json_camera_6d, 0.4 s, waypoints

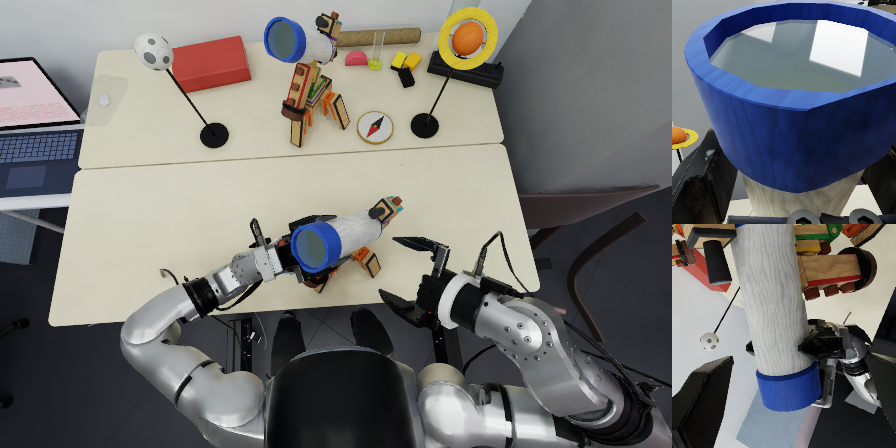R 79 61 409, -63 -27 73, -22 96 17, 75. L 1 22 441, 87 -31 -37, 33 94 -1, 60. Camera 703, 0 -27 -96
{"right": {"position": [0.079, 0.061, 0.409], "rotation": [0.747, 0.050, 0.663, -0.218, 0.960, 0.173], "gripper": 0.075}, "left": {"position": [0.001, 0.022, 0.441], "rotation": [-0.355, 0.113, -0.928, 0.331, 0.944, -0.012], "gripper": 0.060}}

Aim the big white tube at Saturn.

{"right": {"position": [0.079, 0.061, 0.409], "rotation": [0.747, 0.050, 0.663, -0.218, 0.961, 0.172], "gripper": 0.075}, "left": {"position": [0.002, 0.026, 0.441], "rotation": [-0.256, 0.201, -0.946, 0.551, 0.834, 0.028], "gripper": 0.047}}
